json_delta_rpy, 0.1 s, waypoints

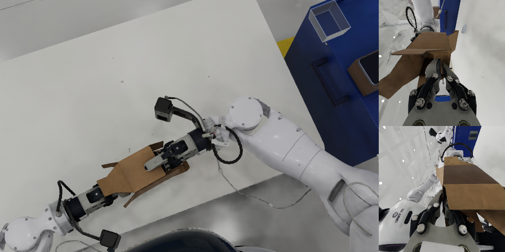R 385 -26 225, -7 100 5, 0 5 -100, 2. L 385 36 168, 8 -99 -7, -2 7 -100, 0. Camera 203 -40 1126, 25 -11 -96, -42 -91 0

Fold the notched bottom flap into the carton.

{"right": {"position": {"x": -0.6, "y": 0.1, "z": -2.3}, "rotation": {"roll": -0.2, "pitch": 0.3, "yaw": -0.2}, "grip": 0.00}, "left": {"position": {"x": -5.0, "y": 40.4, "z": 15.7}, "rotation": {"roll": -0.4, "pitch": -0.4, "yaw": 0.1}}}
